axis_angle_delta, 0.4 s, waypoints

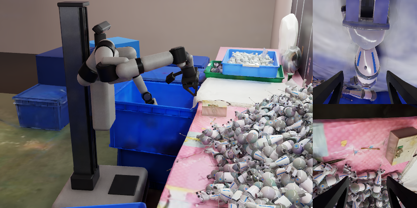R 466 -210 179, 30 29 -91, 6 95 32, 51. L 274 465 -293, 49 8 -87, -34 93 -11, 59. Camera 449 -1690 651, -10 93 -34, 99 11 0

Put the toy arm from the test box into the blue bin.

right position: 0.0 0.0 0.0; gripper: 5.2
left position: -4.1 -0.7 14.5; rotation: 0.82 -0.26 0.51 0.1; gripper: 6.0
